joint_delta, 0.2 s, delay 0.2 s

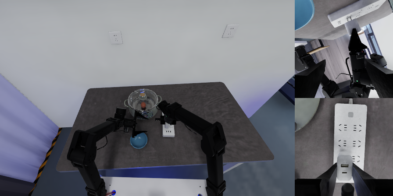R joints 32 115 97 -57 9 33, 394 -101 86, 25 -1 -97, -6 -100 0, 28. L joints -14 102 63 -7 67 -109, 345 47 151, 0 -96 -27, 92 -11 37, 76. Camera -71 24 869, 67 1 -74, -2 -100 -3

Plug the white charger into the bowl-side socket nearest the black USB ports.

R497506487521500498472 L500500500500500500501
